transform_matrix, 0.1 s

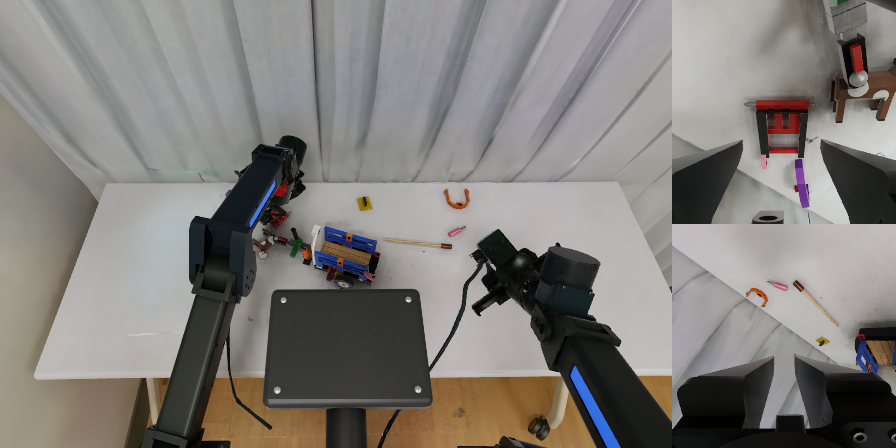R 338 -273 211, 75 12 -65, -48 78 -41, 19. L 553 171 50, 19 23 -96, -77 64 0, 66. Camera 21 13 852, 52 1 -85, 2 -100 0
right matrix: -0.454 -0.476 0.753 0.338 -0.619 0.776 0.118 -0.273 -0.641 -0.413 -0.647 0.211; gripper: 0.019
left matrix: -0.608 -0.772 0.188 0.553 -0.738 0.636 0.225 0.171 -0.293 -0.001 -0.956 0.050; gripper: 0.066

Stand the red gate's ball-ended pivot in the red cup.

right matrix: -0.452 -0.472 0.757 0.338 -0.619 0.777 0.115 -0.274 -0.642 -0.417 -0.643 0.212; gripper: 0.020
left matrix: -0.606 -0.772 0.191 0.553 -0.739 0.636 0.225 0.171 -0.295 -0.005 -0.955 0.049; gripper: 0.067
